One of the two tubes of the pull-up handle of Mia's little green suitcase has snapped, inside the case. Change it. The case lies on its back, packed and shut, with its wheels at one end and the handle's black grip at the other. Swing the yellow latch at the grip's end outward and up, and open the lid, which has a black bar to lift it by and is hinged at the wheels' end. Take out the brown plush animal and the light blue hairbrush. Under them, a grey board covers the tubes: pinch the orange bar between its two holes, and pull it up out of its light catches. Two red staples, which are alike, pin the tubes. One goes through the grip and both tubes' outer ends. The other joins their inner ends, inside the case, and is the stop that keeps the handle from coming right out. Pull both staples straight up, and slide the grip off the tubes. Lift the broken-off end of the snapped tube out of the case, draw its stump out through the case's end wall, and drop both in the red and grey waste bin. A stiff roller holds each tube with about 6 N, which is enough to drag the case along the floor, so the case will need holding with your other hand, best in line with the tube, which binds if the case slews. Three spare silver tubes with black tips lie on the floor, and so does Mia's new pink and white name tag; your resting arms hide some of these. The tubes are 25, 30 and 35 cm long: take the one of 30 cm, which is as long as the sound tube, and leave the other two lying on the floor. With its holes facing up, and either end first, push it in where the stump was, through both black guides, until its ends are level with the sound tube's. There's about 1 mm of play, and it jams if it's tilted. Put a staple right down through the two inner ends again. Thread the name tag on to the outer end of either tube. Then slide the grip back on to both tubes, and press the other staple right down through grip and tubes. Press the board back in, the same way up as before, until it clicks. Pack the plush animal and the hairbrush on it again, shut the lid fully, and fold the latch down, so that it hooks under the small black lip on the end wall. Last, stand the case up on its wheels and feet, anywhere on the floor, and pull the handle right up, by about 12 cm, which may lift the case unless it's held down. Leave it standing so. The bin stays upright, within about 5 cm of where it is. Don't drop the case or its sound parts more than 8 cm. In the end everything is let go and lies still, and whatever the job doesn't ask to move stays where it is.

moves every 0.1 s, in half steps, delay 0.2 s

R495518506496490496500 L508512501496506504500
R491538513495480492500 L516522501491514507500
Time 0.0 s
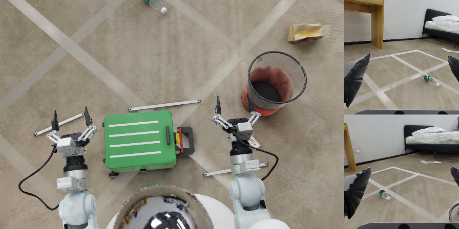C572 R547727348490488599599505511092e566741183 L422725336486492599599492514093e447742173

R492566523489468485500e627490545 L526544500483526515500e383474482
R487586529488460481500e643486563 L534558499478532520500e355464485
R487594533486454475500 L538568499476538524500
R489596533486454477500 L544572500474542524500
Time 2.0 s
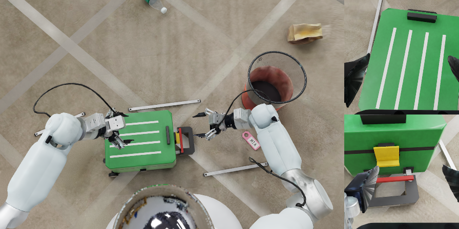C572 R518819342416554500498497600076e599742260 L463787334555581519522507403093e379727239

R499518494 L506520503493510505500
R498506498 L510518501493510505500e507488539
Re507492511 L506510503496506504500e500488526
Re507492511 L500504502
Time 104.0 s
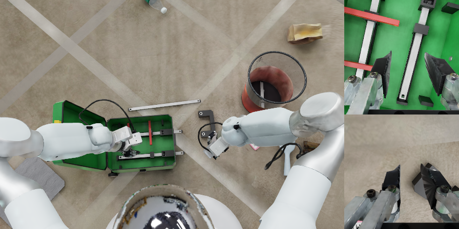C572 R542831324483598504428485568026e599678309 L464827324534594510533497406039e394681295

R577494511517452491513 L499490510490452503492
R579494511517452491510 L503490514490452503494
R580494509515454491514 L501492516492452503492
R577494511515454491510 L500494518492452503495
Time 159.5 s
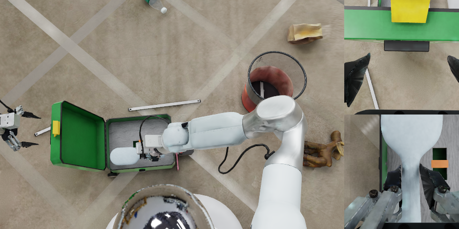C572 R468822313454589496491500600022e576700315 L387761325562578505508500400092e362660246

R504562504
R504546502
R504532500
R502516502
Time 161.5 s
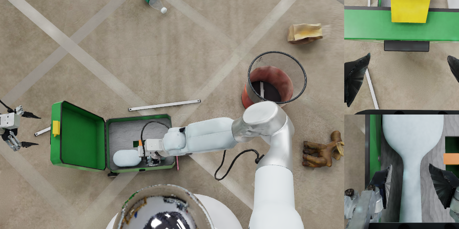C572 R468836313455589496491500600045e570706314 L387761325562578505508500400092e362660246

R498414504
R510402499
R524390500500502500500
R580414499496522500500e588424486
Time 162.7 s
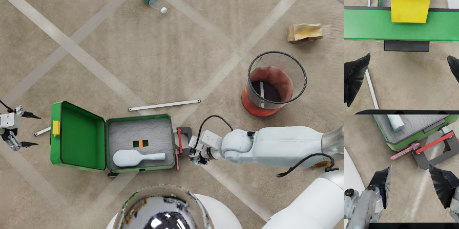C572 R522802312460591511542508591045e621676287 L387761325562578505508500400092e362660246

R669498495492542497500
R671508497492542497508
R674514503494542495508
R675518501494540495511
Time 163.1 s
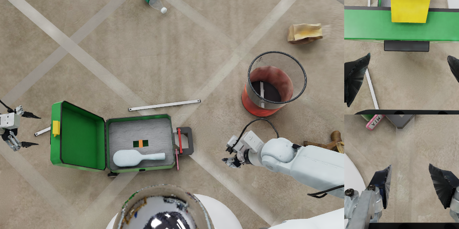C572 R555801310465592516566512574046e636672256 L387761325562578505508500400092e362660246

R675520501494540495507
R678520504494542495509
R678520504494542495506
R681520502494540495508
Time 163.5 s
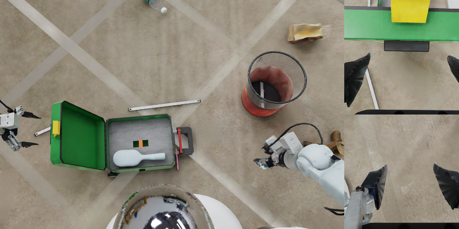C572 R588805309472594521584513553057e639673233 L387761325562578505508500400092e362660246

R681522500494540495506
R683522500494542495505
R681522496492540495500e503490532
R681520498492540495500e503490552
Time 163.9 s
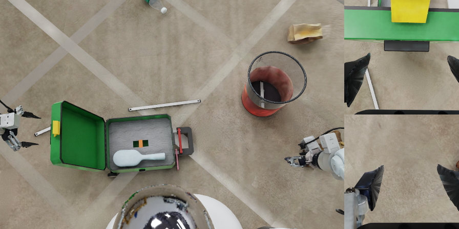C572 R622809310480595523595514527065e638673227 L387761325562578505508500400092e362660246

R683522496493538493500
R659518494495532493500
R631514491495526493500
R585510493494516495500
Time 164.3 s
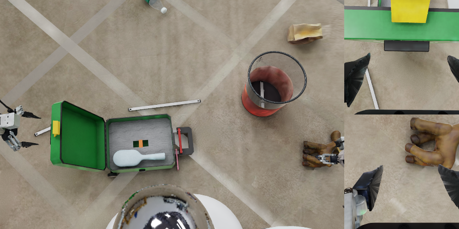C572 R655813310487596524599513500067e639672236 L387761325562578505508500400092e362660246

R555506493496510496500
R535504495498508498500
R533504495498506500500
R520504498
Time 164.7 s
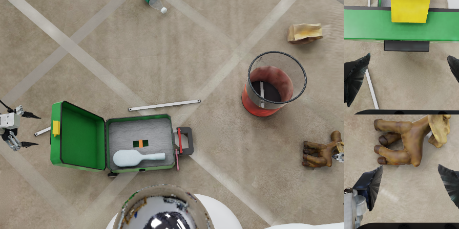C572 R670814309492597522599511489067e638672245 L387761325562578505508500400092e362660246

R512502497
R502500496
hold
hold
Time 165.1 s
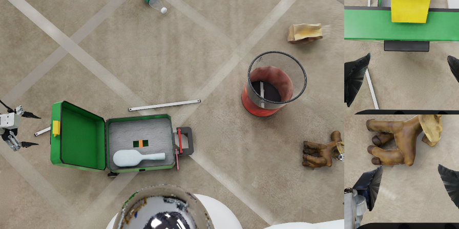C572 R674815309492597522599511487067e638673249 L387761325562578505508500400092e362660246

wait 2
R497532510500498500500
R494566520500494500500
R494604520496486498500
R501622516496486496500
R503610510496490496500
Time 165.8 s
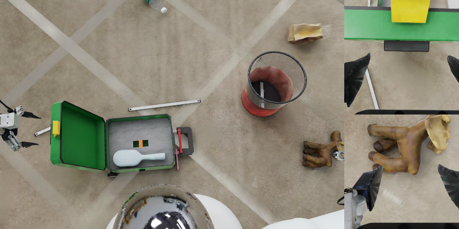C572 R672823313491597524599512489067e635678259 L387761325562578505508500400092e362660246

R505588508496494498500
R511566511
R507560511
R505534507500498496460
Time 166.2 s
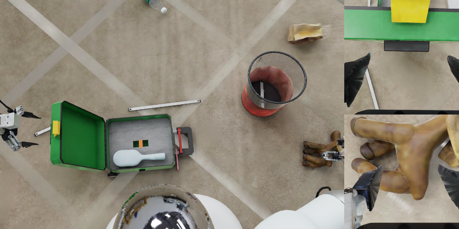C572 R670843317489597522599512494067e625699273 L387761325562578505508500400092e362660246

R506512501500498496460
R508498501500500498461
R502500500500500500467
R502500502500500500467
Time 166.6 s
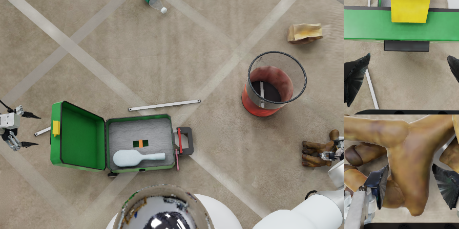C572 R671849318491597521599511495054e621709274 L387761325562578505508500400092e362660246

R500500500500500500467
R500470500
R500440500
R501422506
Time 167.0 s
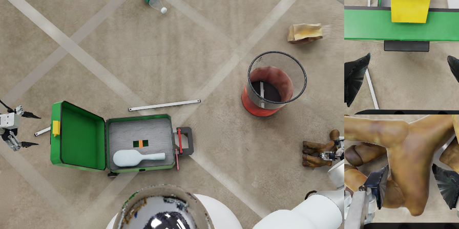C572 R671848317491597521599510495054e622707273 L387761325562578505508500400092e362660246

R492426503
R488458503
R492486503
R492502499
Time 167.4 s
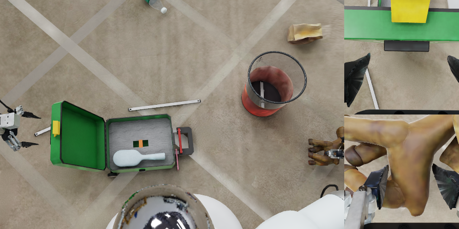C572 R672835318491597521599510495053e628691273 L387761325562578505508500400092e362660246

hold
hold
hold
hold
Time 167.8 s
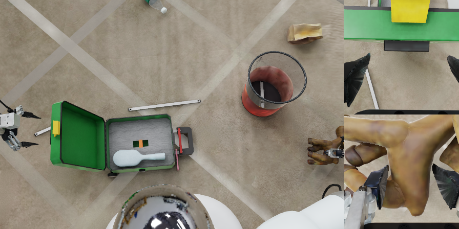C572 R670834318490597521599511495053e630688272 L387761325562578505508500400092e362660246

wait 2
R498464500
R494428499
R434424502504506502490
R365444502504508504490
R303468505503506508490
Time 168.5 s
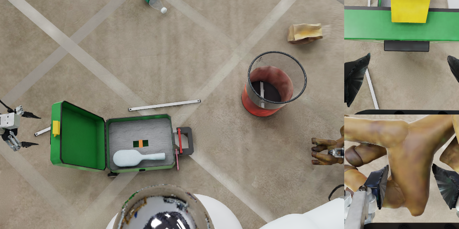C572 R672825316494598520600508494053e633680265 L387761325562578505508500400092e362660246

R294478510505506508490
R297482506503504508490
R307484499501504506490
R310484497502504504490
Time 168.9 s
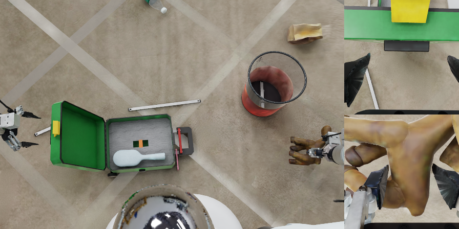C572 R641819315495598521599508488053e638672246 L387761325562578505508500400092e362660246

R312484494502504504490
R310484489500504504490
R315486484500504504490
R317488482500502504490
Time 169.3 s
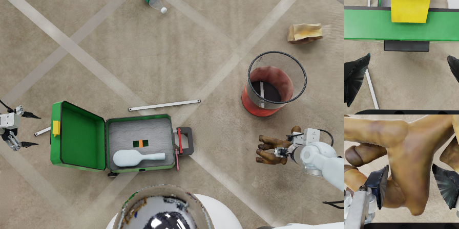C572 R607816315495597523598509482053e638672248 L387761325562578505508500400092e362660246

R319488482498504504490
R318488488498504502490
R318490492498502502490
R319494498498502504490e410554635
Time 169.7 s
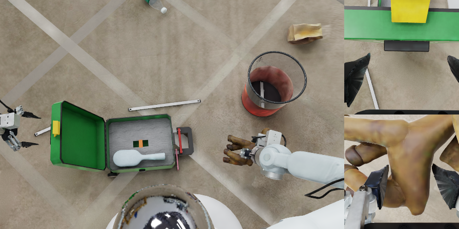C572 R573814314496597523597510476053e631673270 L387761325562578505508500400092e362660246

R323494509500504504490e397562621
R326496521500504502490
R327500529500504502490
R332504543502506502490
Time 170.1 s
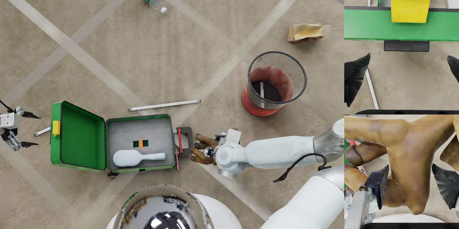C572 R539812314496597522596510472053e612683296 L387761325562578505508500400092e362660246

R335506550502506500490e373578555
R335506556502506500490e374582537
R333508554500508502490
R339506552500508502490
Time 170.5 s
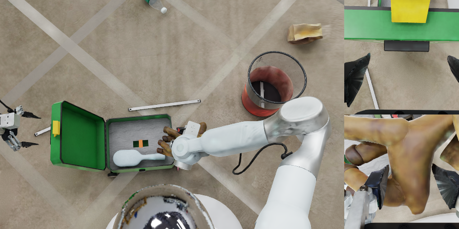C572 R506812322498597523595510469053e586695312 L387761325562578505508500400092e362660246

R347506553500508502490e371562503
R386520540500508500490e405568484
R421534525500508502490
R465550513
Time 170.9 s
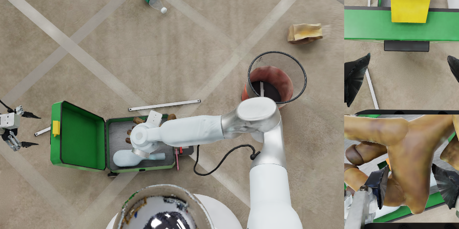C572 R475813332498597524593511466053e562706315 L387761325562578505508500400092e362660246

R485558507
R500566500e488552471
R500566496e489556467
R499564492
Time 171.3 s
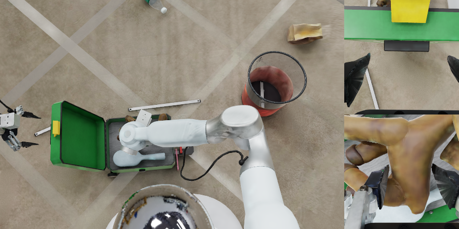C572 R468823335498597524592511464053e553715312 L387761325562578505508500400092e362660246

R496562496
R498546500
R500534498
R498516500
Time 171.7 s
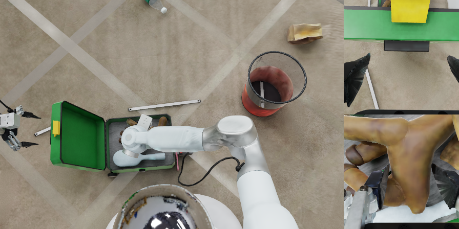C572 R468834335498597524592511463052e551723307 L387761325562578505508500400092e362660246

R498508496e499514490
R498504496e501512492
R499504494
R500502496
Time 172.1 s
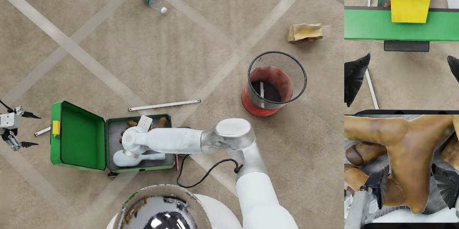C572 R468837335498597524592511463052e550725305 L387761325562578505508500400092e362660246

R500502496
R500502496
R501502494
R501502494
R500502496
R498502496
R498502496
R500502496
R500502496
R498502496
R498502496498500500514
R498502496498500500511
R498502496498500500509
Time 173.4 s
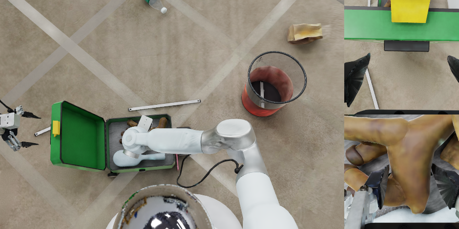C572 R468837335498597524592511463053e550725305 L387761325562578505508500400092e362660246

R498502496
R498502496
hold
R498500498
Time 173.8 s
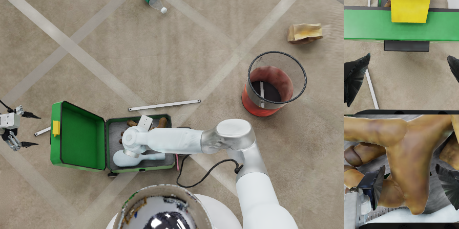C572 R468837335498597523592511463062e550725305 L387761325562578505508500400092e362660246

R498470498
R498440498
R494416503
R492410501
R504402500502496502500
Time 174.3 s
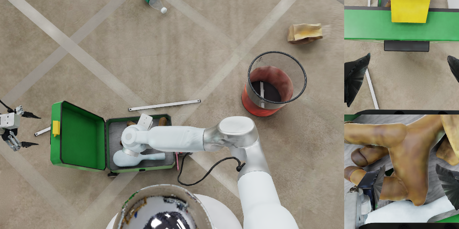C572 R469830335499597522592510463062e553722307 L387761325562578505508500400092e362660246

R516394501504492502500
R528426502512472503500
R528460500516454505500
R543484492516448503500
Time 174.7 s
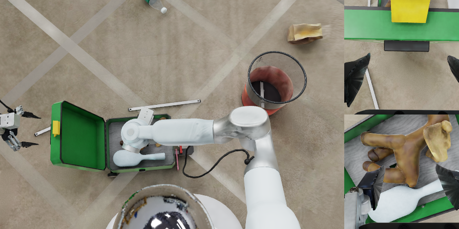C572 R471812335497597525594511468062e560714312 L387761325562578505508500400092e362660246

R548484498518448506500
R552486497518446506500
R557488495516446503500
R555488493516448503500
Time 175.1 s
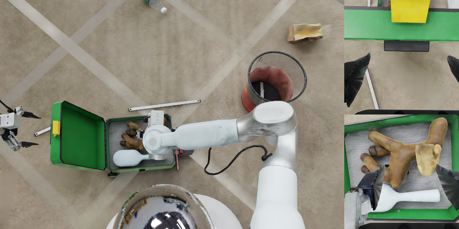C572 R478808336482593533598517506062e576705312 L387761325562578505508500400092e362660246

R554486497518448504500
R557488495516448503500
R558490497516450503500
R560490499516450503500
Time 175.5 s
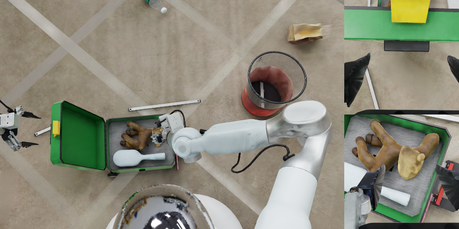C572 R488805336466587535588516545062e593695308 L387761325562578505508500400092e362660246

R558492497516450503500
R556494501518450504500
R556498501518450504500
R554502505518452502500
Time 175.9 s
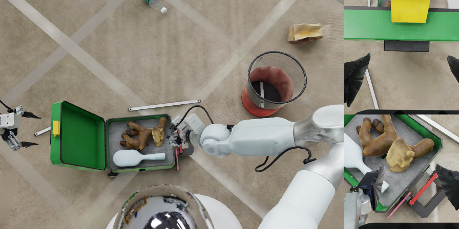C572 R498802335450582529564511576062e607685302 L387761325562578505508500400092e362660246

R551504509518452502500
R560514507513452511472
R575526511511454517472
R587556516508456521460
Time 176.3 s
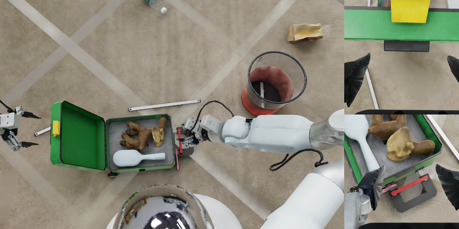C572 R506802333438576518531503595059e612680298 L387761325562578505508500400092e362660246

R581576513504458524460
R567576514503468516469
R551562516503478510485
R521528512501488506500
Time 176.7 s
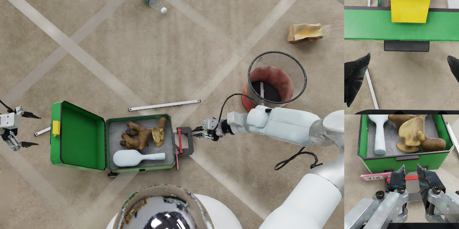C572 R519811333422563498499501600008e611686298 L387761325562578505508500400092e362660246

R511514507
Re507504493
Re507504493
hold
